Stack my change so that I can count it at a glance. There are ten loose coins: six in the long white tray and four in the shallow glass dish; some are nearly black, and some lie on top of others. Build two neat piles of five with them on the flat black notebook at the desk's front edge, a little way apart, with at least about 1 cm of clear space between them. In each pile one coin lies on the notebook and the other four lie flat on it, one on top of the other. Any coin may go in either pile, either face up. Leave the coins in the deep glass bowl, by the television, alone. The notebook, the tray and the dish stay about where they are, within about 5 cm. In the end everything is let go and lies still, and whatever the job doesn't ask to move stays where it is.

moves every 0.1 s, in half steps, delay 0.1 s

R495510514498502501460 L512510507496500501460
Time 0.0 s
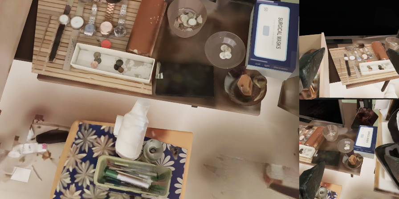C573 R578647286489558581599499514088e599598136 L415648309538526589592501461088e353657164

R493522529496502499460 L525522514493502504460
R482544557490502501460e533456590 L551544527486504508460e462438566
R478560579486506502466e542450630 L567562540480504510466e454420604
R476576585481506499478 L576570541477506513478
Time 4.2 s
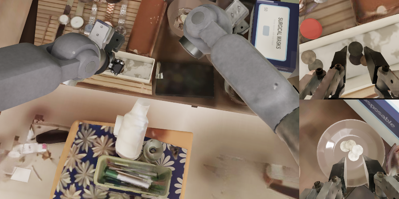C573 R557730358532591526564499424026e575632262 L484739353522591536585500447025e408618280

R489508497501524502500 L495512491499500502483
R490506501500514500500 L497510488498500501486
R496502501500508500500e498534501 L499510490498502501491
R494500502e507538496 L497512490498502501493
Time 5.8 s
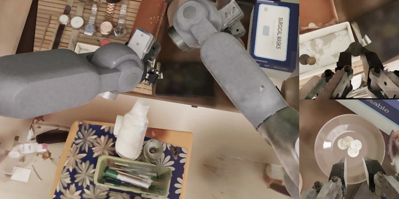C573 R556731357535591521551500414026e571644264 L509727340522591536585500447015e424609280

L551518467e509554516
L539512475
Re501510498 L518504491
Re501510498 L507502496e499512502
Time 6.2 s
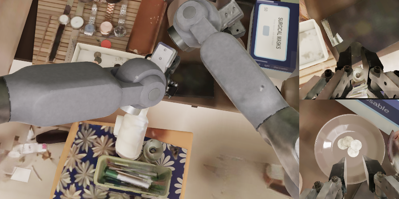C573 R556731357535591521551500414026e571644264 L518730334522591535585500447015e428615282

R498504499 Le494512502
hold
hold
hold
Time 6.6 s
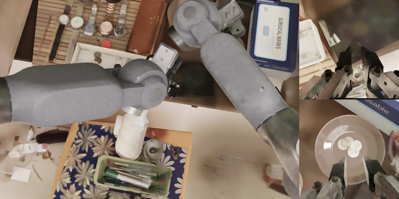C573 R556731357535591521551500414026e572645263 L519730334523591535585500447015e428616283

hold
L504502507
L506504513
R507520502497500505500 L509508518
R516540506493500512500 L510514520e504534507
R518540503492500510500 L510516520e502538508
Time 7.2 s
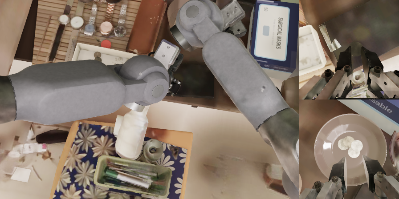C573 R557734358532593519552500414026e571646263 L520731337522591535584500446015e429618283

R514530505497502505500 L511518516
R501520504 L508520514
R498514501 L509522510
R496510499 L504520505
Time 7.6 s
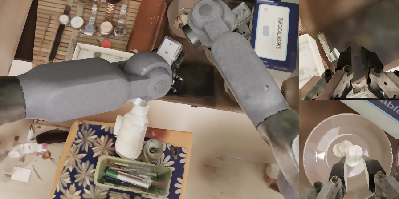C573 R559739358529594517551500414026e571649263 L522735340523591535585500447015e430624284

R495510497 L500514500e497522503
R495512495 L500508500e492520502
R496516493e501518496 L501504498
R496516493498498501482e501518496 L502500499500500500514
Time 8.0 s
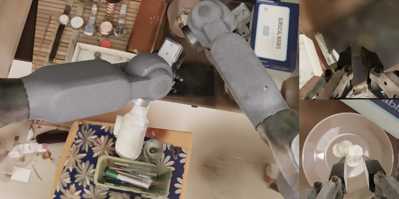C573 R559740359530594518551500414026e571649263 L522737340522591535585500447015e430627285

R493516491497500503482 L500500500500500500511
R494516493498500501487 L500498500500500500508
R494514493498500501494
R493516491498500501494 L502484499
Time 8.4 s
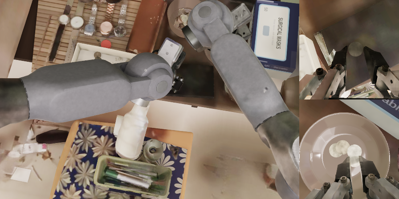C573 R560740359529594518551500414015e571651263 L522737341522591535585500447025e430627285

R493516491498500501494 L500472500
R492502494 L488452503e476480496
R489488497 L472444506502498499500e464474496
R481466491498494501490 L441462512502494499500
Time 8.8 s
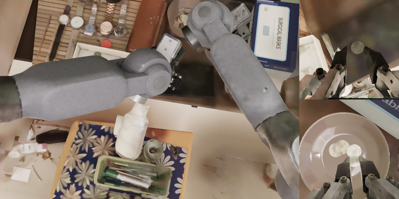C573 R559740358529594517551500414015e571650263 L520731341522591535585500447025e426625284

R474446488502488499490 L414486513500492500500
R455444471504476499490 L383500520498488501500
R437452451505466496490 L371500523500488500500
R417474434505458496490 L367500522500488500500
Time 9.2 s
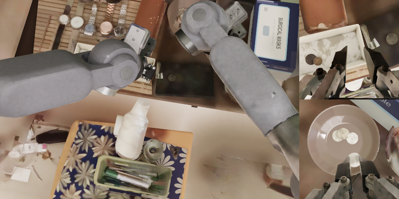C573 R553731353528594521560500420015e577646261 L500727345520591537589500454025e412621281

R407492426505452496490e542458480 L368502520500488500500e425470469
R414504430503456495490e527454486 L385504519500490500500e443470472
R435502437504462493490 L395506519501492502500
R455504458503474497490 L430508511501494502500
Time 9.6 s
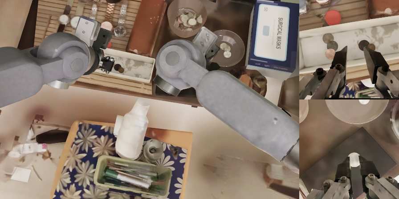C573 R536729340522592532582500442015e584640257 L475728350517591539592500461025e397617276

R469506471501482498490 L456506506498496501500
R486502487501492498490e499482502 L485502500e501486496
R494500493e499484502 L492500502e506484498
R501496502
